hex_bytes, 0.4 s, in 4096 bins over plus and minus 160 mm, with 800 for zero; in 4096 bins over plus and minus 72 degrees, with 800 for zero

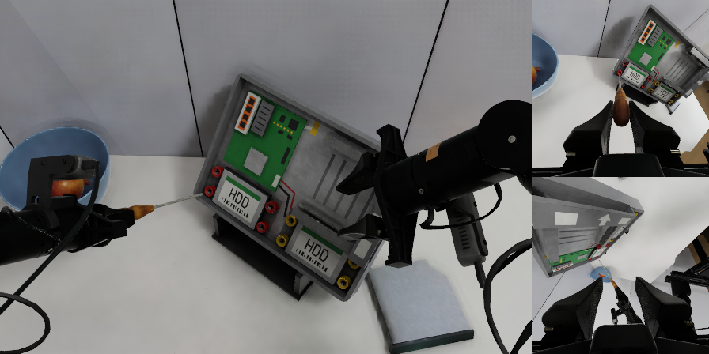R 94 495 325, -57 80 20, -5 21 -98, 52. L -218 568 366, 50 64 58, 86 -40 -31, 24. Camera 774, -2 79 61, 100 2 0

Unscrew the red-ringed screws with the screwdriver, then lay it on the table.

8008008008008008007AE806805858800800800FFF
